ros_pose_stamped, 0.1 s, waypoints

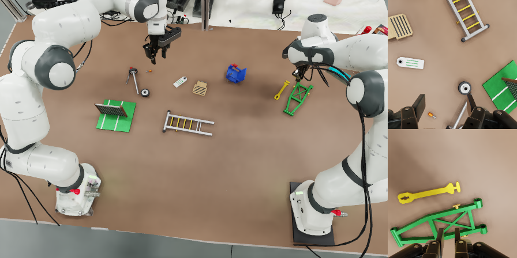R 583 -491 111, -12 -20 -97, 74 -67 4, 18. L 554 212 221, -27 4 -96, -77 59 24, 63. Camera -186 -4 1162, 39 2 -92, 8 -100 1
right_pose: {position: {x: 0.5835, y: -0.4906, z: 0.1113}, orientation: {x: 0.908, y: 0.402, z: -0.096, w: 0.066}}
right_gripper: {position: 0.0177}
left_pose: {position: {x: 0.5539, y: 0.2120, z: 0.2213}, orientation: {x: 0.447, y: -0.884, z: -0.077, w: 0.112}}
left_gripper: {position: 0.0633}

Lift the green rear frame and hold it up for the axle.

right_pose: {position: {x: 0.6092, y: -0.5272, z: 0.0664}, orientation: {x: 0.862, y: 0.485, z: -0.124, w: 0.077}}
right_gripper: {position: 0.0185}
left_pose: {position: {x: 0.5900, y: 0.2449, z: 0.1975}, orientation: {x: 0.382, y: -0.908, z: -0.068, w: 0.154}}
left_gripper: {position: 0.0631}
